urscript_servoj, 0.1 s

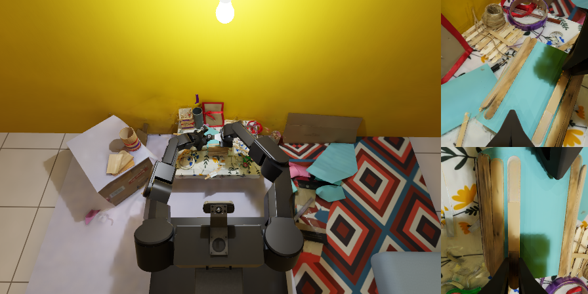R joints -69 7 77 -40 -39 53 52, 585 -25 101, 17 13 -98, 99 2 17, 8. L joints 47 -11 -27 44 21 -51 -29, 611 59 98, 40 -70 -59, -87 -50 0, 0. Camera -115 -2 1321, 49 0 -87, 0 -100 1
servoj([-1.2049, 0.1191, 1.3445, -0.6984, -0.6773, 0.9182, 0.9154]) # right
rq_move(234) # right
servoj([0.8178, -0.1877, -0.4675, 0.7662, 0.3630, -0.8828, -0.5038]) # left
rq_move(255) # left

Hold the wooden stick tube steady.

servoj([-1.2014, 0.1222, 1.3440, -0.7104, -0.6808, 0.9111, 0.9248]) # right
rq_move(244) # right
servoj([0.8196, -0.1854, -0.4694, 0.7593, 0.3660, -0.8851, -0.5174]) # left
